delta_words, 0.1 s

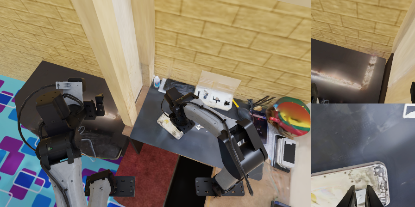R 109 835 265, 3 100 -2, 63 -3 -78, 12. L -237 568 287, 1 55 83, 100 -1 0, 98. Camera 868, 0 91 42, 100 1 0

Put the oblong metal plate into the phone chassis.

R left 9 down 4 away 1 ccw 2 tipleft 1 close 6 L right 0 tipaway 0
